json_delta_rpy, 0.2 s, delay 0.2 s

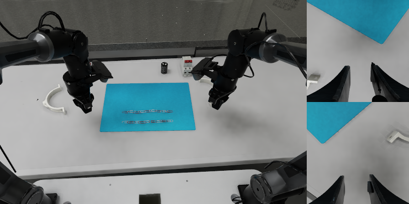R 260 -222 99, -3 0 -100, 75 -66 -2, 26. L 268 190 97, -2 0 -100, -86 -50 2, 26. Camera -148 -5 596, 64 -2 -76, -4 -100 0

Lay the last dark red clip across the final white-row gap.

{"right": {"grip": 0.27}, "left": {"position": {"x": -0.4, "y": -1.0, "z": 0.9}, "rotation": {"roll": -0.3, "pitch": -0.1, "yaw": 0.2}, "grip": 0.27}}
